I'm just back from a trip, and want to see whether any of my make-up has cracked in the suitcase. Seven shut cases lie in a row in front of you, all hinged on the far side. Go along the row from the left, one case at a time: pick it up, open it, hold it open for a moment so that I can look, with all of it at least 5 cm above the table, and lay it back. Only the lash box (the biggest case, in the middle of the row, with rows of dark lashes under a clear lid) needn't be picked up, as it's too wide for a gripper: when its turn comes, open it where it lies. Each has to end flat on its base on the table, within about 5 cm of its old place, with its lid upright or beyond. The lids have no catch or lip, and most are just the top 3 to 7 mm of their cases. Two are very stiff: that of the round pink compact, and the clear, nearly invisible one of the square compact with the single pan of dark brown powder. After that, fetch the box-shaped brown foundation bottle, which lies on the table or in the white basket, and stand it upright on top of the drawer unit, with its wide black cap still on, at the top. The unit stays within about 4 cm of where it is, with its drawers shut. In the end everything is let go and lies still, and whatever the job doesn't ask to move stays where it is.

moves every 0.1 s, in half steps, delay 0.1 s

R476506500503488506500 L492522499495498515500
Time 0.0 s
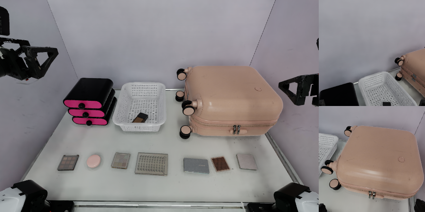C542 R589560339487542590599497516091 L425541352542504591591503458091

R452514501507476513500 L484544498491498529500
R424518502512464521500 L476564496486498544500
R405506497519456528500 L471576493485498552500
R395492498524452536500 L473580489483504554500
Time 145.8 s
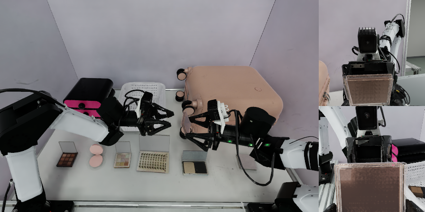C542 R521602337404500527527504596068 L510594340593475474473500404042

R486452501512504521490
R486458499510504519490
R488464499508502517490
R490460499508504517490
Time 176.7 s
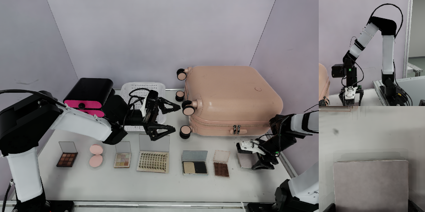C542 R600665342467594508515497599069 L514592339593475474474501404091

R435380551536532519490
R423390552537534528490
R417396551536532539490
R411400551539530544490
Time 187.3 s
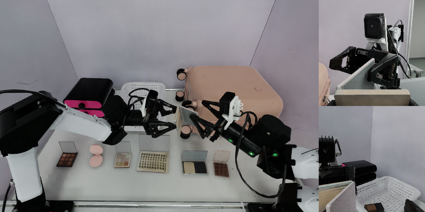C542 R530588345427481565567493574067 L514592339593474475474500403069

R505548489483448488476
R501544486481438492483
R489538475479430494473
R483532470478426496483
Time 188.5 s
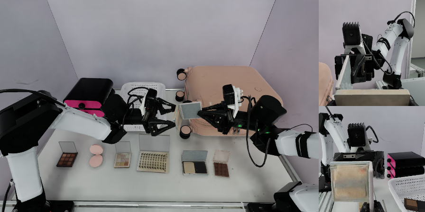C542 R531594346402489519518504598003 L514592341594474476476500403069

R501504486496488500500 L505502485
R501504486496492498500 L503502486
R501504490498494498498 L503502488
R501504490498494498498 L503502490
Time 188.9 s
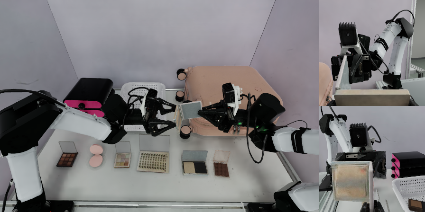C542 R531594346402489513513506599004 L514592341594474477476500403069

R501504492 L501502490
R501504492 L501502492
R499504494 L502502496
R500504496
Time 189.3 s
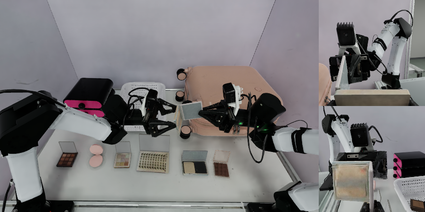C542 R532594346401489511511506599004 L514591340593474475475501403069

R500504498
R500506500
R500506500
R500506500
R500506500
R500504500
R500506500 L500504502
R498506500 L500504502
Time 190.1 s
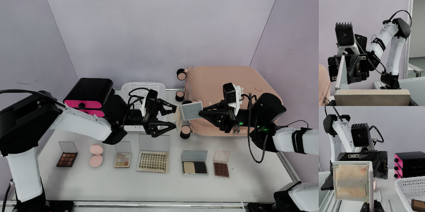C542 R532593345401489511510506599004 L514591339593474475474501403069

R498506500 L500504502498500500524
R498506502 L500504502498500502524
R500504500 L500504502500500500520
L496502517
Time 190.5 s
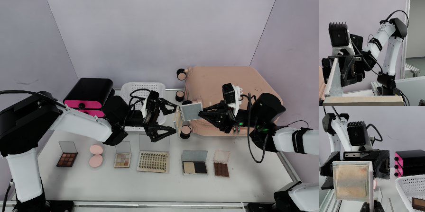C542 R532594345401490511510507599004 L515592337593474473471500404091

L494502519502494500500
L496502517
L481506516
L466510519
R520496498500508498498 L467510515
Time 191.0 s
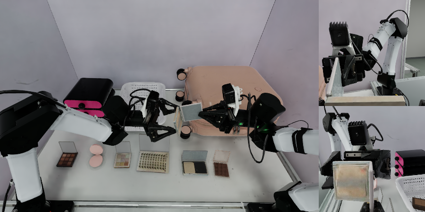C542 R532594345401490510510507599004 L514592338593475473472500404091

R540494494500514496498 L474510505
R561500492499526488498 L485502493
R574506495498536480498 L489500491
R576526500493542471498 L489500491
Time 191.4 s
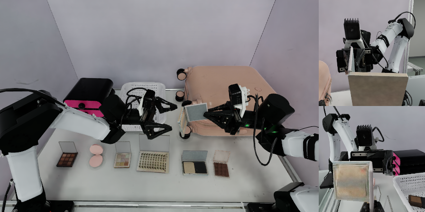C542 R537592343402491516516505599004 L512593341593475475474500404091

R573548507486544465498 L489500491
R572568513478544460498 L491498493
R570572515476542458498 L493494495
R571564511478538456498 L496490496
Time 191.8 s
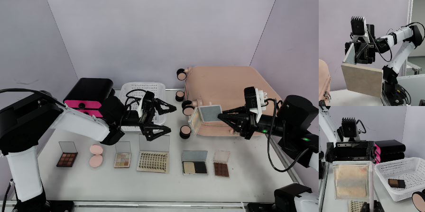C542 R548595342407504537537501593004 L511594340594475474473499404091

R573554507481534454498 L496490496
R574552501481530452498 L496492498
R574552497481526452498 L498496500
R573552491479522452498
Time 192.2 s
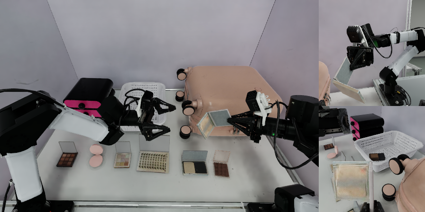C542 R559602344419526553554499584004 L510593340593474474473501404091

R573550489477518452498
R573548487475514452498
R573548487471510453498
R575548485469506455498
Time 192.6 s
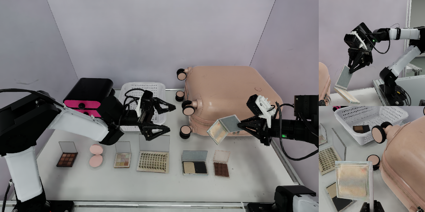C542 R569608344433546558563493578004 L510593340593474474473501404091

R575544483468502457498
R575544483466496459498
R574542481462490462498
R572542479461484468498
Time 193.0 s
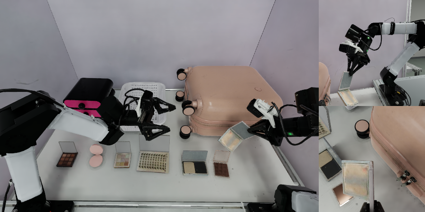C542 R582617344451572550565492575004 L510593340593474474473501404091

R570544479459480472498
R562546478460472478498
R554544479462468482498
R544542482463462488498 L492502521491490509500
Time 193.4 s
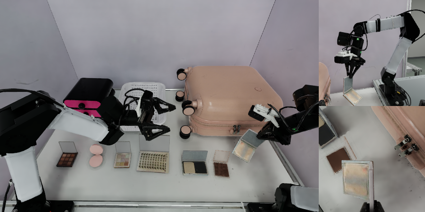C542 R594626344460587528559501580004 L510593340593474474473501404091

R537542484465458493498 L480502540483480516500
R525540485468456497498 L470502559474470523500
R515538486470454501498 L463496576473462527500
R507548489478464504498 L464498582471458529495
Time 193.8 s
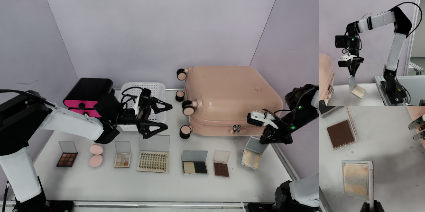C542 R600636344463593504543513589004 L507592344596479482480493402091

R503556494484476506498 L466512582467458533495
R499558494492486505498 L466526582466458538495
R495560492495494507498 L466534584466458540500
R495552494495496507498 L464534586468458539500
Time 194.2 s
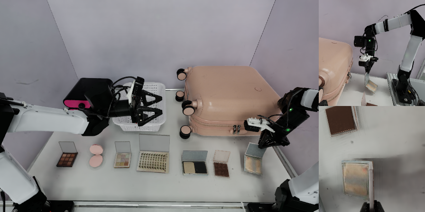C542 R602645344463593494532519593004 L501591354600490502500477403086

R496544498497498506498 L464526584472460539500
R496536498497500506498 L464520582476460537495
R493532493497500506498 L462520578478462538495
R493524491495502507498 L459528574478464538495
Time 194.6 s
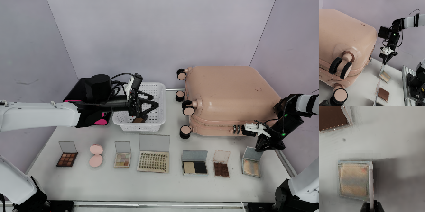C542 R603652345464593494531519593004 L496596366597510521523463410082

R493520489495502507498 L459534570476466541500
R491514487493502507498 L456542567476468543500
R490512485493502509498 L458550564476470545500
R490508485493502509526 L462564562475472547500
